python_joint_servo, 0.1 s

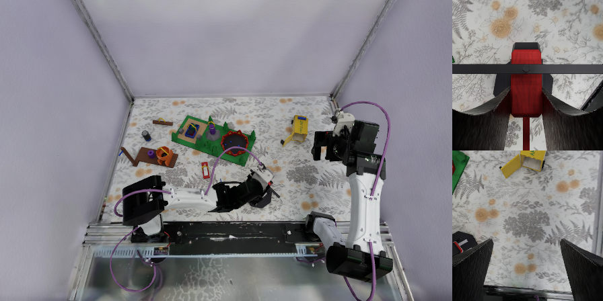R joints -14 55 65 -54 -14 -12, 247 -335 260, 74 6 -67, 7 -100 -2, 87. L joints -77 95 54 6 -22 -17, 155 -107 108, 55 -64 -53, -75 -66 1, 34. Camera -170 14 965, 51 2 -86, 0 -100 -2
right.servo_j([-0.243, 0.959, 1.134, -0.944, -0.237, -0.201])
right.gripper.move(0.087)
left.servo_j([-1.336, 1.660, 0.938, 0.107, -0.383, -0.300])
left.gripper.move(0.034)

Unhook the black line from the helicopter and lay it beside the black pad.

right.servo_j([-0.238, 0.957, 1.135, -0.914, -0.248, -0.221])
right.gripper.move(0.088)
left.servo_j([-1.340, 1.664, 0.907, 0.131, -0.412, -0.310])
left.gripper.move(0.000)
